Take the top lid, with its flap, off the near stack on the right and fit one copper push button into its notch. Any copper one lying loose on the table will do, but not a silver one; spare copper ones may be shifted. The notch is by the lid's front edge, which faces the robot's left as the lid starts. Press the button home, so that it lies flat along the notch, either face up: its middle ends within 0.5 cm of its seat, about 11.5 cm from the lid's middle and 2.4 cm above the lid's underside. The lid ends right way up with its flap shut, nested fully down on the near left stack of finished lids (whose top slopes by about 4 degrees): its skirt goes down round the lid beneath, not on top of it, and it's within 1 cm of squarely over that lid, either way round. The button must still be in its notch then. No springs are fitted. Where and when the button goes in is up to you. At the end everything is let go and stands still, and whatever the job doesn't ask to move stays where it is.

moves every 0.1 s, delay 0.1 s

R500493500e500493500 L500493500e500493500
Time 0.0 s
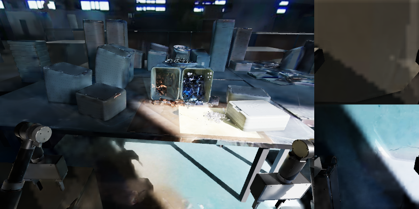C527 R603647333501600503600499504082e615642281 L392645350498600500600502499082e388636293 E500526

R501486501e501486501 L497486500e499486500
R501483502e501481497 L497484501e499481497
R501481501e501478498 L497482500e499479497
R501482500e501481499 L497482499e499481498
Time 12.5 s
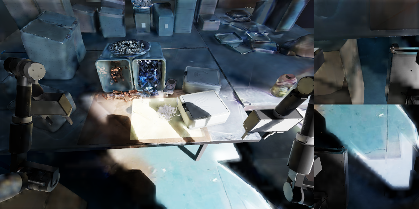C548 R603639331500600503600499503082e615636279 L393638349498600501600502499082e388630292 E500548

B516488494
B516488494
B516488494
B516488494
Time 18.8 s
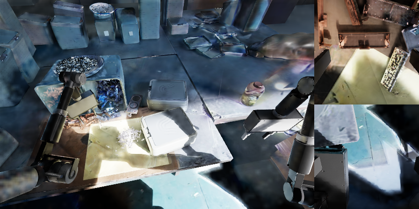C548 R603639331500600503600499503082e615636279 L404673380501600500575499567071e404628296 E500548

hold
hold
hold
L500503499
L499505499
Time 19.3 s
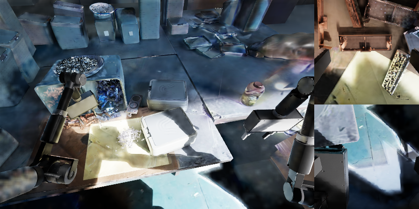C548 R603639331500600503600499503082e615636279 L404674380501600500575499567071e404628296 E500548

L498509499500498501494
L498513499501498501494
L499512499500499500495
L500510499e493502498
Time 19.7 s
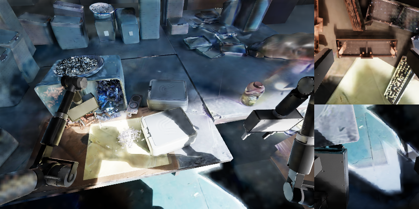C548 R603639331500600503600499503082e615636279 L404679379500600501573499568062e403630294 E500548

L500506499e492501498
L499503499
hold
hold
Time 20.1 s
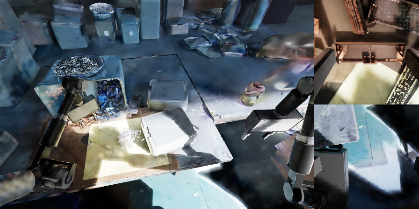C548 R603639331500600503600499503082e615636279 L403680379500600501573500568061e402630294 E500548

L500500500500500500482
L500499500500500500482
L500499500500500500488
L500500500500500500488
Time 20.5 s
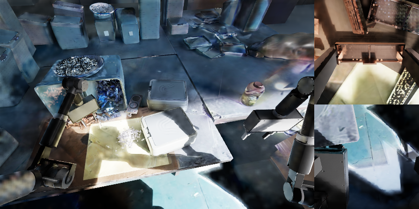C548 R603639331500600503600499503082e615636279 L403680379500600501573500568057e402630294 E500548

L500500500500500500488
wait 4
R497500503500498500500 L500494500
R493500506500496500500 L500488500
R486500512500490501500 L500476500500501500490
R481501517500485501500 L501466501500503500490
R477502520500480501500 L508455499501512500490
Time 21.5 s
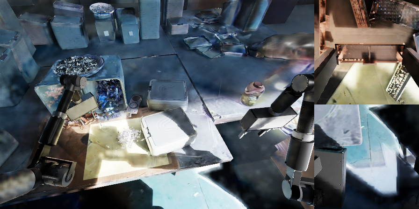C548 R598640336499600503598500518082e614635282 L403672379500600500574500567057e401628296 E500548

R474502521500476501500 L514447497501521500490
R476501521500475501495 L526455494501526500490
R477501520501474501495e504489515 L536465490501528500490
R479501519501474501500e504489514 L541478488500529500490
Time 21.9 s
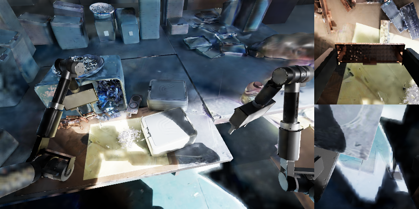C548 R586641345496600503584502555077e613631288 L413653375500600500594500535057e402625300 E500548

R480501518500474501500 L542488488500529500490e501498502
R480501518500475501500 L542494487500529500490e500499501
R481501517500475501500 L541497486500530500490
R482501516500474501495 L540497487500529500490
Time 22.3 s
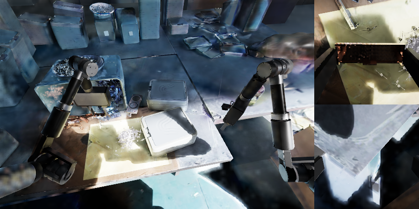C548 R578642353493600501556503583077e613627294 L432649369500600501599500489057e404624301 E500548

R482501516500474501495 L540497487501529500490
R482501516500474501500 L540498487501529500490
R481500517501474501500 L541498487500529500490
R482501516501474501500 L542497486500529500490e504491509
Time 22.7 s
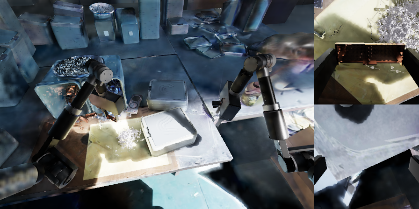C548 R570643360491600499517503598073e612621301 L449648363501600500585500447057e407623303 E500548

R482501515500475501500 L543497486500529500490e505489511
R482500516500475501500 L545500485500529501490
R481500517500474501500 L549503484500528501490
R481501517500474501500 L545506485500523500490
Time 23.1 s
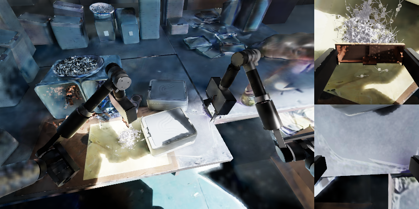C548 R562644367490599495476503597073e609615307 L469649356501600500553500415057e411619306 E500548

R481501517500475501500e481486513 L540508487500519500490e511491506
R480501518501475501500e477485513 L531510490500513500490e507492506
R476501518501474501500 L522510493501507501490
R477500519500474501500 L514507495
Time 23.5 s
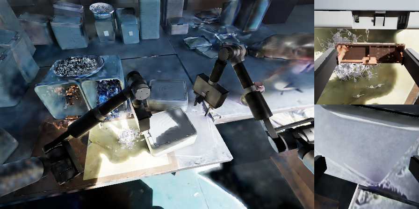C548 R553645375491599492440501580073e601608313 L483653351501600500535500406057e416617307 E500548

R476500521500474501500 L509504496
R473502523500475501500 L504502498
R471504525500476501500e460473512
R473506523500483500500e445479503 Le495496504
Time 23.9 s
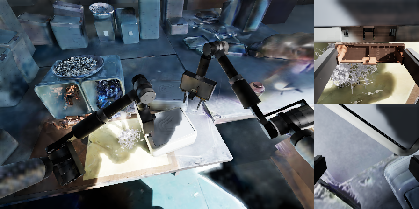C548 R543647386494599489413500550073e588597318 L486654350501600500534500406057e418617307 E500548

R471508520500490501500 Le495496505
R475512512499495502500 L499499501
R477515503498498503500
R488510501
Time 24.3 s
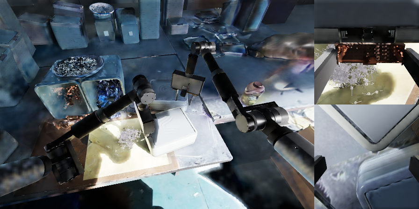C548 R535652393494599490409499542073e569590318 L486654350501600501534500406057e417616308 E500548

R496506499
R498503500
hold
hold
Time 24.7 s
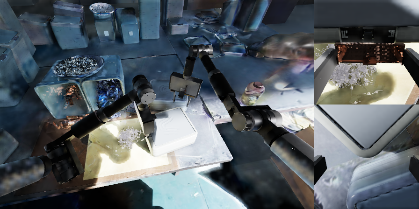C548 R534654393494599489409499542073e566589317 L486654350501600501534500406057e417616308 E500548

hold
hold
hold
hold
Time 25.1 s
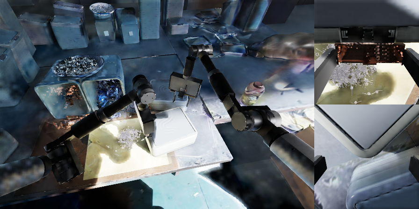C548 R534654393493599489409499542073e566589317 L486654350501600501534500406057e417616308 E500548

L501501501
L501502501500499500490
L503504501500498500490
L505506501500497500490
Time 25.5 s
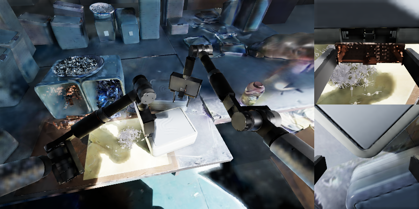C548 R534654393493599489409499542073e566589317 L486655351501600501535500406057e417616308 E500548

L503506501
L501505500
L500504500
L500504500
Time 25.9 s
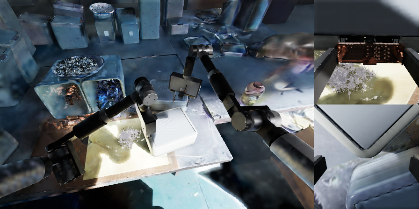C548 R534654393493599489409499542073e566589317 L488657351501600501537500407057e418616307 E500548

L500503500
L500503500
L501504500
L500504500
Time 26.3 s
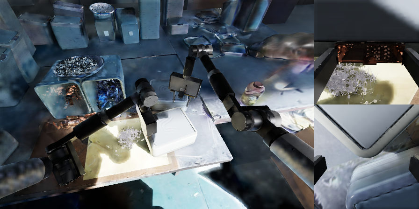C548 R534654393493599489409499542073e566589317 L488659351501600501537500407057e418617307 E500548

L500503500
L501503500
L501502500
hold
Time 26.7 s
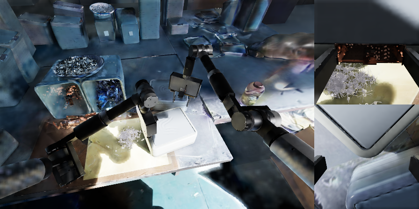C548 R534654393493599489409499542073e566589317 L488660351501600501537500407057e418617307 E500548

hold
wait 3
L500500500500501500514
L500501500500501500508
hold
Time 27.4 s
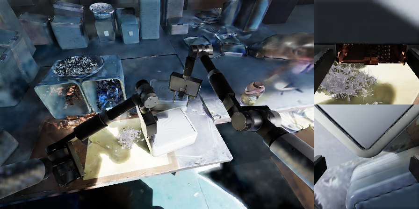C548 R533654393493599489409499542073e566589317 L488660351501600501536500407066e418617307 E500548

hold
hold
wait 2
L500493500
L500486500
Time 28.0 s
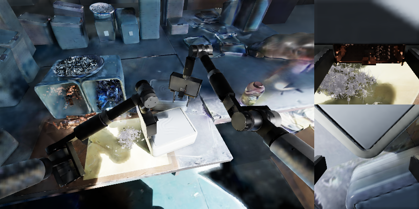C548 R533654393493599489409499542073e566589317 L488660351501600500536500407064e418617307 E500548

L503477494501490499500
L506470488502481498500
L511482480502477496500
L513496475503473496500
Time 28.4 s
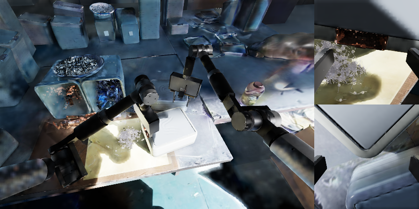C548 R533654393493599489409499542073e566589317 L490650347503600504559501419064e421619304 E500548

L513502473503473497504e509518479
L514504472503474496500e508516480
L511504475502479497500
L510503478501483498500
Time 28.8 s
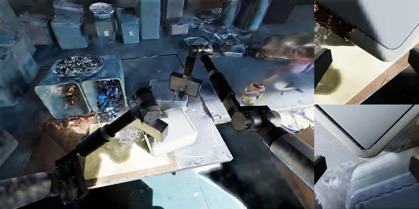C548 R533654393493599489409499542073e566589317 L495652336505599509585500448068e425626295 E500548

L508502484501490499500
L505501489501496499500
L502500496
Le497497504
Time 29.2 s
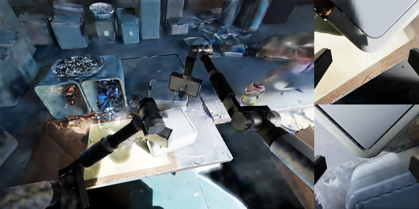C548 R533654393493599489409499542073e566589317 L497653331505599511590500457068e428629291 E500548

Le497497505
hold
hold
hold
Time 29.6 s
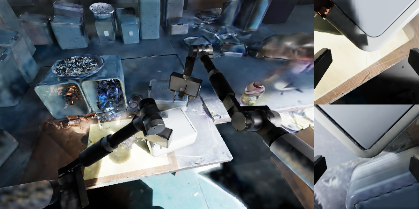C548 R533654393493599489409499542073e566589317 L497653331505599511590500457068e427629291 E500548

R501502500 L500502500
R501505499 L500505500
R501510498 L500511499499499500500
R500515498 L500515500
R500517498 L500516500
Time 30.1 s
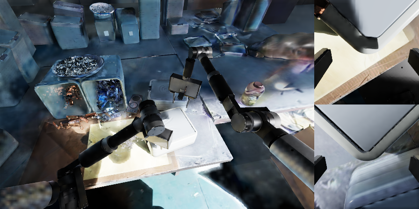C548 R533657393493599489409498542073e566590317 L497657331506599510591499458068e426630290 E500548

R500517499 L500517500500499501500
R500515498 L500516501
R500513498 L500514501
R499509496 L501509504
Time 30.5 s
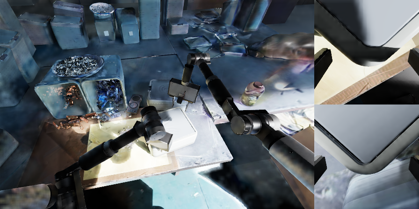C548 R533664392493599489409498542073e566593316 L498663331505599510591500459068e425631289 E500548

R498505493 L502504506
R497503493 L503502506
R497500494 L503500506
R498500496 L502499504
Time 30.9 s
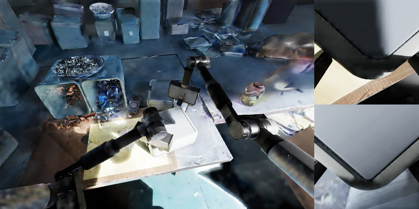C548 R533665391494599490409499542073e566596314 L498665333504599510591500459068e425631290 E500548

R498500497 L501499503
R498500497 L500499502
R499500498
R499500498
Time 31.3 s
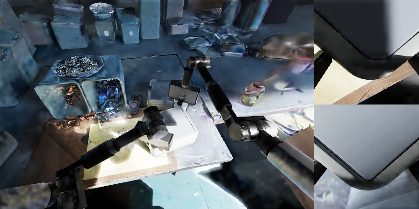C548 R533665391494599491409499542073e565597313 L498665333504599509591500458068e425631290 E500548

R498500497
R498500498
R499500498
R499500498
R498500498
R498495498 L500495501
R499491498 L501490501
R500481497500500499500 L500479501
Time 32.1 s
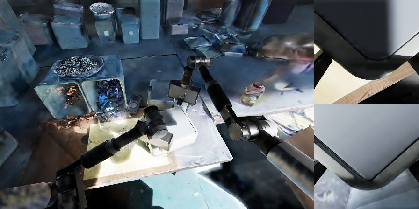C548 R533663391494599491409499542073e565597313 L498664333503600509591501458068e425630291 E500548

R501472495500501499500 L499470501501501500500
R507466487500508500500 L495464501501508499500
R514462479500514500500 L491461500500514499500
R517471472500518500500 L489468502501517499500
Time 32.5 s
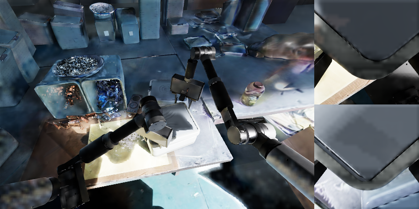C548 R537649385494599492415500553073e565602310 L495650332504600508585501447069e425626295 E500548

R519479468500520501500 L489475503501520499500
R518486465500521501500e511531481 L489482503500520500500e482487519
R516490463499521500500e512529481 L491486504501520499500e481487518
R516492464500521499500 L492489506501520499500
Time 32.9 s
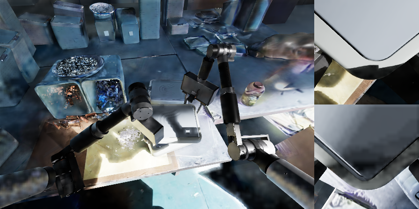C548 R546641370491599494436499576073e567614302 L490642333507600506565500424069e420621302 E500548

R513493464500521500500 L494491506500519500500
R509494467500519500500 L497492506500517499500
R506494471500516500500e507516485 L498493505501515499500
R504496476500513500500e510513490 L499495504501511500500
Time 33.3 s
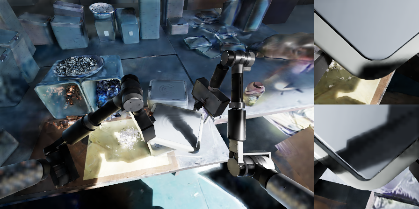C548 R551638356490599496459499591073e568622294 L486640336508600504542501409069e415618307 E500548

R505497482500510500500 L501495504500509499500
R501498487499507500500 L502496503500505499500
R499499492500504500500 L502497502500503499500
R499499496e506502500 L502498501
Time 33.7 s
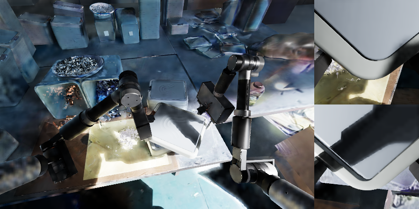C548 R553637350490599497469500595073e570626292 L486638337508600503532500405069e413616309 E500548

R499500499e506501502 L502499500
R499500500 L502499500
R498499499 L502499500
R498499499 L502499500
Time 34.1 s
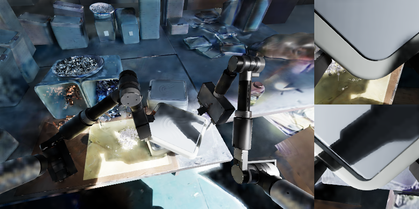C548 R553637350490599498469499595073e571626292 L486639337509600503532500405069e412615309 E500548

R498499499 L503498500
L502499500
L502499500
L503499500
L502499500 B502503505
L502499500 B504506511
R498500499 L502499500 B506509516
L502498499 B507512519
R498499499 L503498499 B507513520
R498499499 L502499500 B507514521
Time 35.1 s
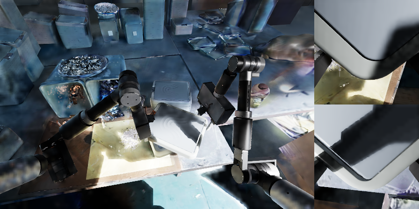C548 R553637350490599498469499595073e571626291 L486638337509600503532500405069e413615309 E500548

L502499500 B507514521
R498500500 L502499500 B507514521
L502499500 B507514521
R498499499 L503499500 B507514521
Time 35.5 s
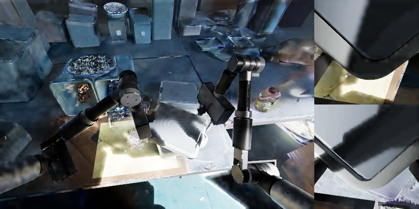C548 R553637350490599497469499595073e571626291 L486638337509600503532500405069e413615309 E500548

R498499499 L502499500 B506514521
L502498500 B506514521
R498499499 L503499500 B507513521
R498499499 L502499500 B507513521
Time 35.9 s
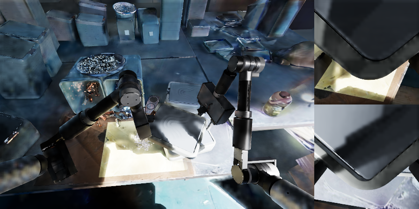C548 R553637350490599497469499595073e571626291 L486639337509600503532500405069e413616309 E500548

L502498500 B507513521
L502499500 B507514521
L502499500 B507514521
L503498500 B507514521
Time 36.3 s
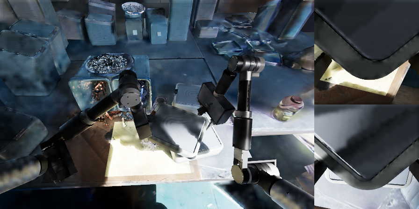C548 R553637350490599498469499595073e571626291 L486639337509600503532500405069e413615309 E500548

L502499500 B507514521
L502499500 B507514521
L503499500 B507514522
L502499500 B507513521
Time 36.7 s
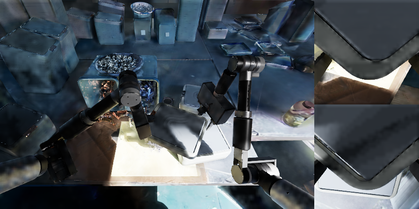C548 R553637350490599498469499595073e571626291 L486639337509600503532500405069e413615309 E500548

L502498500 B507513521
L502498500 B507513521
L502499500 B507514521
L503499500 B507514521
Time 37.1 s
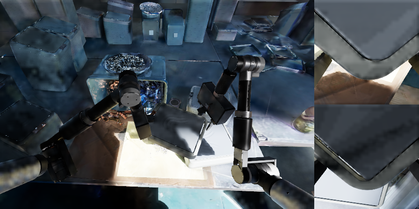C548 R553637350490599498469499595073e571626291 L486639337509600503532500405069e413615309 E500548

L502499500 B507514521
L502499500 B507513522
L502498500 B507513521
L502498500 B507513521
